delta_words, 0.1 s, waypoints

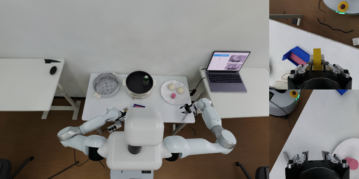R 479 1343 546, -33 92 20, -37 -32 87, 39. L -52 1322 493, 35 87 34, -88 43 -18, 22. Camera 1465, 1 86 50, 100 -1 0

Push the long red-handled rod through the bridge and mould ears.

R right 83 down 27 away 19 tipaway 2 ccw 14 tipright 25 open 1 L right 24 up 10 away 38 tipnear 20 ccw 16 tipright 9 close 22
